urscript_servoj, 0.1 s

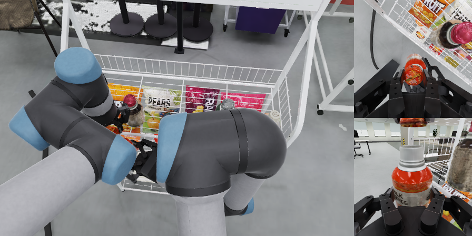R joints -166 -30 126 -253 -39 -18, 421 184 277, 38 89 -25, 92 -40 0, 62. L joints -204 -93 124 -120 -90 -63, 432 201 404, 0 0 -100, 62 -79 0, 36. Camera 145 -27 1071, 47 7 -88, 14 -99 -1
servoj([-2.9054, -0.5206, 2.1943, -4.4113, -0.6834, -0.3225]) # right
rq_move(69) # right
servoj([-3.5686, -1.6297, 2.1580, -2.0981, -1.5685, -1.0940]) # left
rq_move(148) # left

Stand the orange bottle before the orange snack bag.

servoj([-2.8997, -0.4480, 2.1733, -4.4811, -0.7201, -0.2988]) # right
rq_move(188) # right
servoj([-3.5219, -1.5771, 2.1582, -2.1517, -1.5684, -0.8637]) # left
rq_move(255) # left
